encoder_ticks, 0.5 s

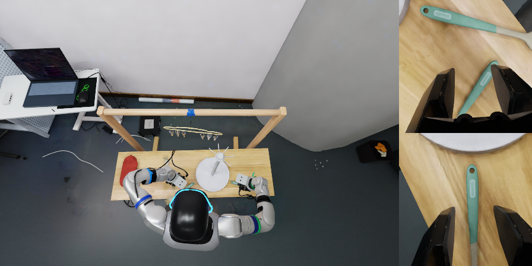R joints -15 -60 21 18 2 1 64, 196 -261 52, 10 39 -91, 96 -29 -2, 39. L joints -82 61 -109 -14 -17 17 -40, 185 108 65, -17 -23 -96, -84 54 1, 38. Camera 62 -15 1161, 37 1 -93, 5 -100 1
1881,1370,2282,2251,2076,2065,2777,39,1111,2738,810,1884,1855,2237,1597,38

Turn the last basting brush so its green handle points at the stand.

1882,1370,2274,2249,2078,2065,2775,39,1102,2710,772,2117,2008,1847,1532,39
